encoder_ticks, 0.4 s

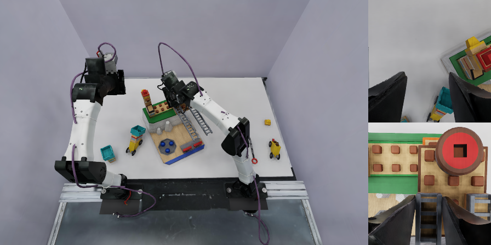R joints 46 124 128 -56 16 14, 394 49 210, 62 25 -74, 42 -91 5, 31. L joints 0 84 101 -52 0 0, 382 296 329, 80 -2 -60, -2 -100 0, 56. Camera -173 14 950, 51 -2 -86, -1 -100 1
2567,3458,3509,1413,2226,2209,31,2045,3007,3192,1451,2049,2048,56

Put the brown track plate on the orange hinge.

2579,3472,3533,1497,2235,2203,17,2045,3007,3192,1451,2049,2048,56
